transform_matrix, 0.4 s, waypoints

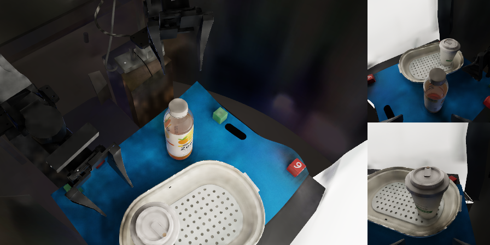R 416 -206 81, 92 15 -36, 16 -99 0, 74. L 329 61 207, 74 -49 -46, -55 -84 0, 74. Camera 653 -232 670, -40 36 -84, 68 74 0
right matrix: 0.357 0.159 0.920 0.416 0.055 -0.987 0.149 -0.206 0.932 -0.002 -0.362 0.081; gripper: 0.074
left matrix: 0.385 -0.550 0.741 0.329 -0.251 -0.835 -0.489 0.061 0.888 0.002 -0.460 0.207; gripper: 0.074

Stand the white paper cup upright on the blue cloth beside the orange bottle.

right matrix: 0.275 0.127 0.953 0.443 0.031 -0.992 0.123 -0.200 0.961 -0.004 -0.277 0.093
left matrix: 0.375 -0.553 0.744 0.328 -0.246 -0.833 -0.496 0.060 0.894 0.003 -0.448 0.213
